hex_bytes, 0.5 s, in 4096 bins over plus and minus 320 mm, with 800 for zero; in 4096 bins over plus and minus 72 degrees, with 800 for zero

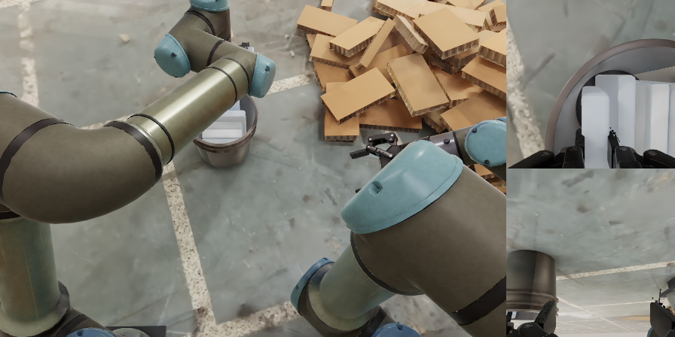R 223 815 387, -84 54 -1, 1 0 -100, 87. L -88 856 626, 0 100 -5, 1 -5 -100, 22. Camera 1017, 0 90 44, 100 0 0

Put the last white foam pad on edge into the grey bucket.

80080080080080080000B7FF8067FF7F9802800988
